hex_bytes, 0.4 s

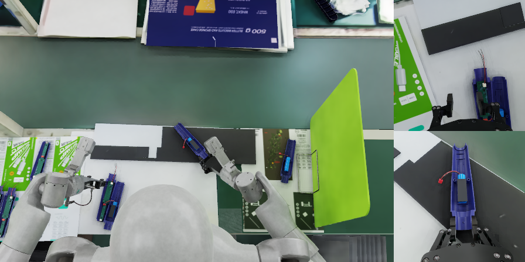R 45 1258 342, -50 66 56, 75 2 66, 24. L -332 1206 247, 14 94 30, 97 -6 -24, 39. Camera 1277, 1 94 33, 100 -1 0

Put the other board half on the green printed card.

8028057FC7F97F67F8FFF80D8F080E7F988074C71A
